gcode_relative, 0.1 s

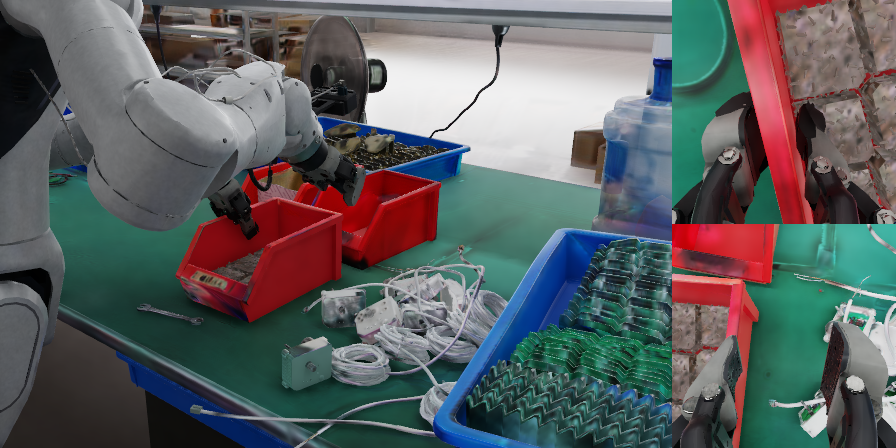R 382 -319 191, 76 11 -64, 14 -99 0, 56. L 362 -118 80, 48 -6 -88, -14 -99 -1, 17. Camera -477 -1029 525, 72 61 -33, 64 -77 0

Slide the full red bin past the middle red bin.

T2 G91 G1 X0.1 Y2.5 Z0.0 A-0.1 B0.0 C0.5 S0.0
